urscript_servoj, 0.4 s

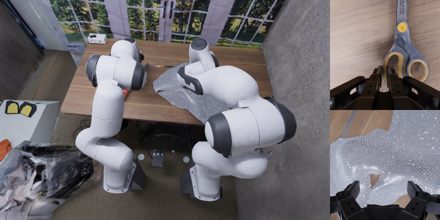R joints -8 -15 21 -144 -10 140 41, 479 -168 247, 22 -16 -96, -89 -43 -14, 80. L joints -22 32 21 -113 -18 142 -21, 609 243 47, -1 1 -100, -22 -97 -1, 8. Camera -197 -14 1095, 47 3 -88, 7 -100 1
servoj([-0.1378, -0.2553, 0.3659, -2.5072, -0.1806, 2.4491, 0.7079]) # right
rq_move(14) # right
servoj([-0.3833, 0.5666, 0.3729, -1.9801, -0.3142, 2.4867, -0.3684]) # left
rq_move(230) # left

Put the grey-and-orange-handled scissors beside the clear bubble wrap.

rq_move(13) # right
servoj([-0.3398, 0.6415, 0.3520, -1.8817, -0.3343, 2.4620, -0.3446]) # left
rq_move(255) # left
